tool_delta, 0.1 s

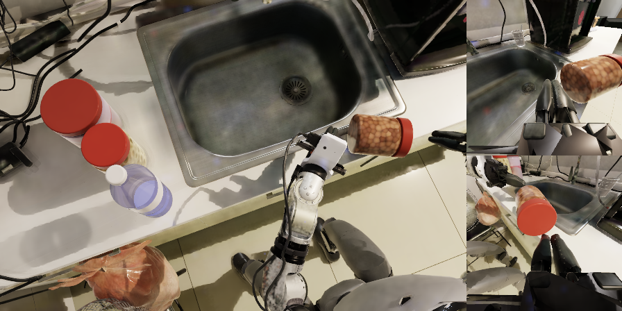R 447 776 236, -87 34 37, 40 2 92, 0. L 213 756 241, 44 27 85, 89 -1 -46, 0. Camera 841, 0 97 24, 100 0 0

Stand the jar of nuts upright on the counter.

R505496508500500500500 L496507507500500500500
